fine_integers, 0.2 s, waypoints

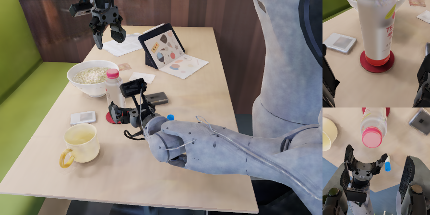R 507 -138 278, 0 3 -100, -62 -79 -3, 67. L 449 -50 114, 61 -79 -10, -79 -61 0, 107. Camera 297 596 591, 5 -80 -60, -100 -6 0
50730,-13835,27757,-29395,10116,128,6749,44914,-4974,11355,17740,-8718,16054,10680

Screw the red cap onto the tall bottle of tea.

50831,-14177,27947,-29597,10128,-69,6794,44506,-4567,11759,17762,-8684,16030,10824
